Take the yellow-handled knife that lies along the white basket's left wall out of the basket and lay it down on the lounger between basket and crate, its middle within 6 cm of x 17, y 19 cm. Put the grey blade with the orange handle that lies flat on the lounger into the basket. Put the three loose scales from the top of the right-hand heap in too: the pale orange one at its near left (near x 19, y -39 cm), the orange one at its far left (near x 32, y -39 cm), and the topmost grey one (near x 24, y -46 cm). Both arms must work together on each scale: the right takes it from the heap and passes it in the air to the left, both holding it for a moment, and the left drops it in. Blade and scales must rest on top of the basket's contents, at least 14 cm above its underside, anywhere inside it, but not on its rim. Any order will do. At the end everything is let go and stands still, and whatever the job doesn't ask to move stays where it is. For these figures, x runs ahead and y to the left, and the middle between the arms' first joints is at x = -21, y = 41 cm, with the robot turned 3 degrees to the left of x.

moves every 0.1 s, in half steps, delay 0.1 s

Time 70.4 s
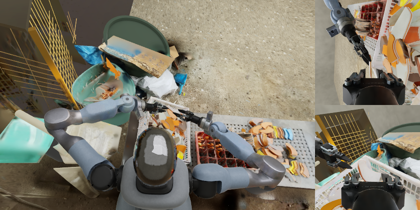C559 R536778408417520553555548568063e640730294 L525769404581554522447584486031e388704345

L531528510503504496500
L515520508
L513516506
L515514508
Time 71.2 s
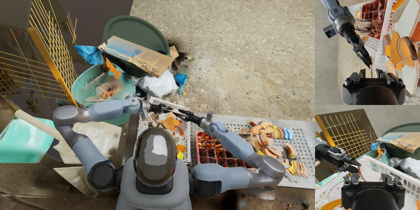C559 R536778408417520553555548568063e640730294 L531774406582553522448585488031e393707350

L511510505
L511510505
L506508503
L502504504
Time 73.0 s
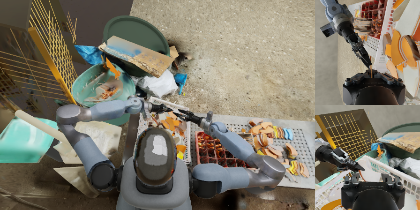C559 R536778408417520553555548568063e640730294 L533776407582553522448585488004e394707352

R500502500500500500516
R500502500500500498512
hold
hold
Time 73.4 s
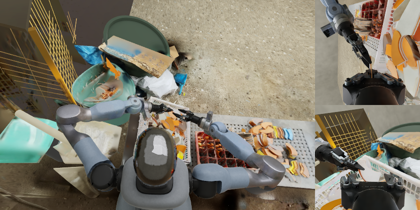C559 R536779408417520553555548568077e640729294 L533776407582553522449585488004e394707352

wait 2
R515490490
R526486483
R530486482
R520486485
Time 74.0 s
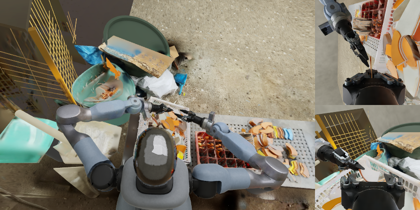C559 R540777405418521553555548568077e641726292 L533776407582553522449585488004e394707352

R517488488
R515488490
R513490490
R511490493
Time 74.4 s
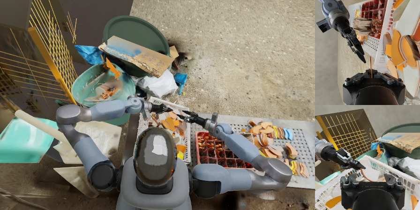C559 R543775403418521553556548568077e642723289 L533776407582553522449585488004e394707352

R511490493
R511490493
R507492495
R504496498
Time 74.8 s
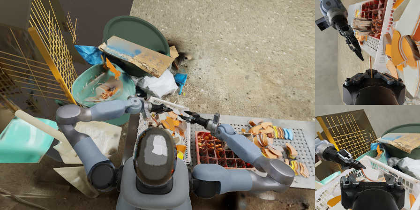C559 R545774402418521553556548568077e642721287 L533776407582553522449585488004e394707352

hold
hold
R502496502
R502496502
R520510514498506498500e500500500
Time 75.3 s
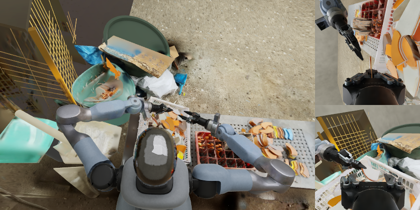C559 R545774402417521553555548568077e642720287 L533776407582553522449585488004e394707352

R570544542491518491500e500500500
R646588577481534478500e500498500
R725622598472548467500e500498500
R797636593467560462500e500496500
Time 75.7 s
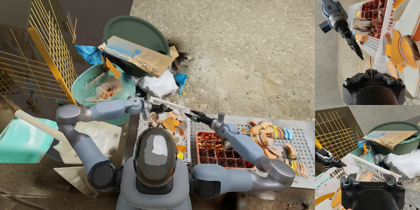C559 R570789414433538564574547549077e642720287 L533776407582553522449585488004e394707352

R700582552481540476500e500496500
R729582527477544475500e500496500
R806604501462560468500e500500502
R743574495473546475500e500498500
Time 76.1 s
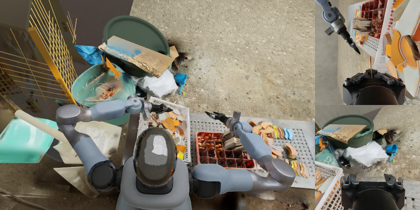C559 R623810421469563571593535509077e643720287 L533776407582553522449585488004e394707352

R740548467477546477500e500496500
R786554429467556474500e500500502
R722538439475542479500e500498500
R695514428482538484500e500498500
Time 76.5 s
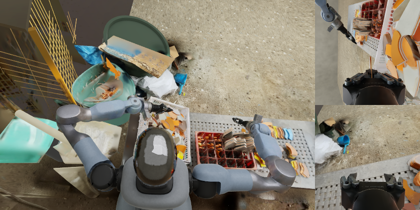C559 R674819410504578562594517472077e643719287 L533776407582553522449585488004e394707352

R694518404476542485500e500500502
R704514387474544481500e500498500
R620500429487526490500e500498500
R545504468494510497500e500500502
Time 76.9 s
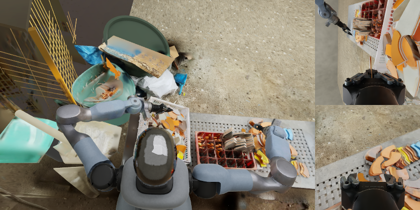C559 R703820395524584549586505450077e643719287 L533776407582553522449585488004e394707352

R509504489
R500504498
R500506496
R500506496
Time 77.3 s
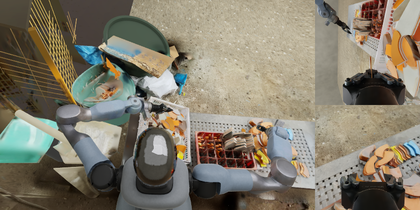C559 R705820394525584548586504449077e643719287 L533776407582553522449585488004e394707352

R500506496
R500504498
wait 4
R505528509504502498492 L500508502499500506496
R510556519507502495492 L498514504495500513496
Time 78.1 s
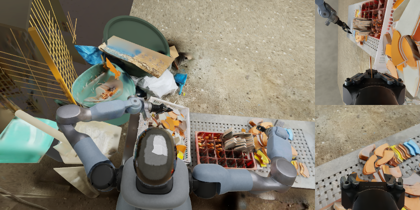C559 R706821395526583549586504448076e642721289 L533777407581554522447584488004e395707352

R506564515504502498493 L501510506497500510496
R512560515504502498500 L499510510497500510496
R521558520507504495500 L497518508496500515496
R514556514507504495500 L501512508497500512496
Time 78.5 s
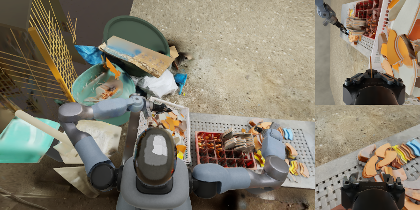C559 R707834399528580552585504447070e640729294 L532780408576562520439578485004e398705354

R512558515505504495500 L501512508497500510496
R518556516505504495500 L499514508495498513496
R512554517506502497500 L499512508495498511496
R513528506 L501504506
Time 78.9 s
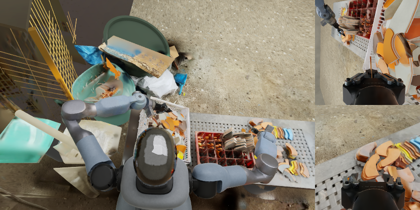C559 R708846403531578555584504446070e636739301 L532782409571569518434573483004e401703357

R516518502 L499506506499500506496
R513520508 L498508504499500506496
R505526511 L500504504499500506496
R509520509502502498500 L498506504
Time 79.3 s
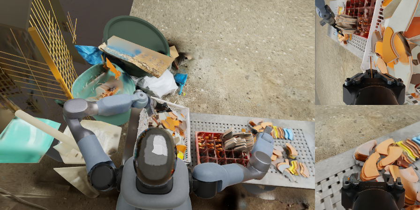C559 R709851405531578555584504446070e633744307 L532784409568572517431570482004e403702358

R514512502 L502504504500500504496
R506512503 L500504502
R505510505 L500504502498500502496
R505510505 L500504504
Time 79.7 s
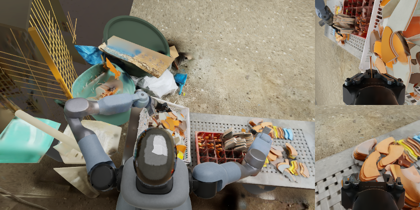C559 R710854406533577555584504445070e629748311 L532784410566573517430568482004e405701359

R507510505 L500504504498500504496
R506506503
R506500501
R506498499
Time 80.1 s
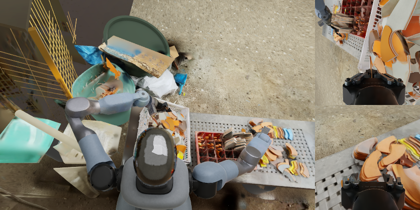C559 R711856406533577555583503445070e626750315 L532785410565574516428567481004e406701359

hold
hold
hold
hold
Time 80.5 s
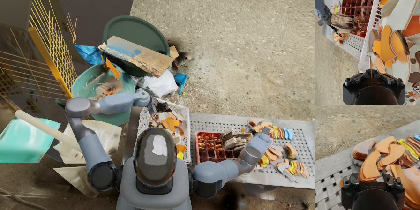C559 R711856406533577555584504445070e626751316 L532785410565574516428567481004e406701359

R500500500502500500495 L500500500500500500528
R500500500502500500495 L500500500500500500528
R500500498500500500494 L500500500500500500523
R502498498500500500494 L500500500500500500507
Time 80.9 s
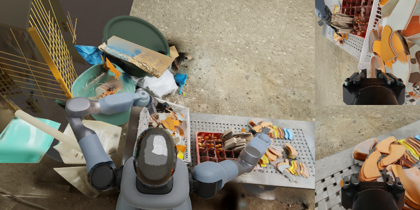C559 R711856406533576556584504446065e626751315 L532785410565574516428567481030e406701359

R502498498500500500494
R500500498500500500494
R500500500500500500494
R500500500500500500494
